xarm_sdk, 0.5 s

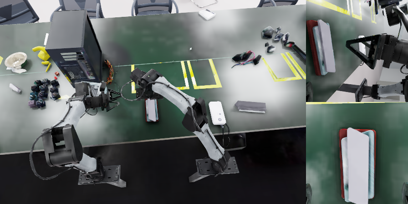R 373 20 142, 27 -1 -96, 0 -100 1, 97. L 338 187 196, 26 -91 -33, -8 -36 93, 98. Camera -127 23 946, 50 -2 -86, -7 -100 -2
right.set_servo_cartesian([373.5, 20.4, 142.3, 179.1, -15.4, 0.0])
right.set_gripper_position(838)
left.set_servo_cartesian([338.2, 187.4, 195.8, 109.3, -9.6, 12.9])
left.set_gripper_position(845)

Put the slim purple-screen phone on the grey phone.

right.set_servo_cartesian([374.1, 18.7, 142.1, 179.8, -14.6, -0.6])
right.set_gripper_position(847)
left.set_servo_cartesian([338.0, 187.1, 196.0, 109.3, -9.6, 12.9])
left.set_gripper_position(847)
